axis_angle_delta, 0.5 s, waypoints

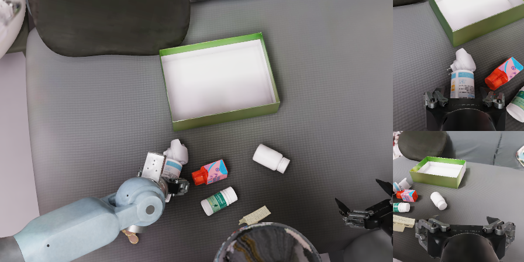R 293 -321 156, 77 23 -59, 27 -96 -1, 104. L 435 85 35, 44 -21 -87, -44 -90 0, 79. Camera -45 97 1477, 37 -7 -92, -17 -99 0

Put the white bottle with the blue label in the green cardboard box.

left position: 0.1 -0.2 -0.4; rotation: -0.28 0.52 0.80 0.1; gripper: 5.2
